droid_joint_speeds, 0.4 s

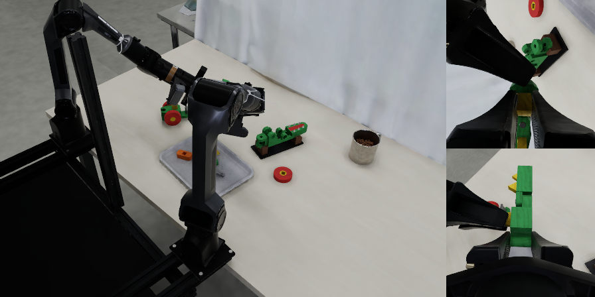R joints 4 98 -54 73 39 104, 328 -41 154, 25 73 -63, 71 -59 -39, 28. L joints -30 97 -44 55 -31 59, 326 1 170, 47 -76 -45, -14 44 -89, 13. Camera -424 -796 967, 52 52 -68, 71 -70 0

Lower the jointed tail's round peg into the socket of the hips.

[0.00, 0.00, 0.00, 0.00, 0.00, 0.00, 0.43, -0.01, -0.01, 0.00, -0.01, 0.03, 0.02, 1.00]
